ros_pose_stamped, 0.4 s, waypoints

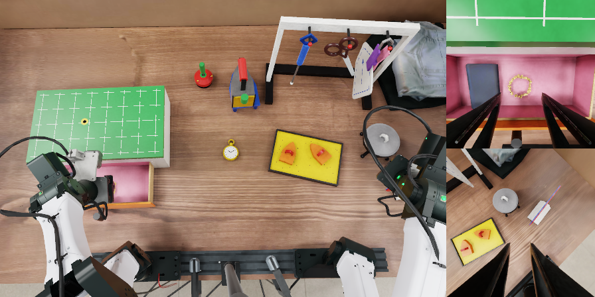R 185 -363 209, 36 -35 -87, -69 -72 0, 30. L 203 357 74, 33 -1 -94, 2 -100 2, 62. Camera 25 35 903, 32 0 -95, -2 -100 0
right_pose: {position: {x: 0.1852, y: -0.3633, z: 0.2094}, orientation: {x: 0.897, y: -0.360, z: 0.240, w: 0.096}}
right_gripper: {position: 0.0299}
left_pose: {position: {x: 0.2030, y: 0.3573, z: 0.0738}, orientation: {x: 0.986, y: 0.012, z: 0.166, w: 0.007}}
left_gripper: {position: 0.0617}

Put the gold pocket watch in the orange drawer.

right_pose: {position: {x: 0.1855, y: -0.3633, z: 0.2099}, orientation: {x: 0.896, y: -0.360, z: 0.240, w: 0.096}}
right_gripper: {position: 0.0296}
left_pose: {position: {x: 0.1987, y: 0.3056, z: 0.1077}, orientation: {x: 0.984, y: 0.012, z: 0.179, w: -0.003}}
left_gripper: {position: 0.0616}
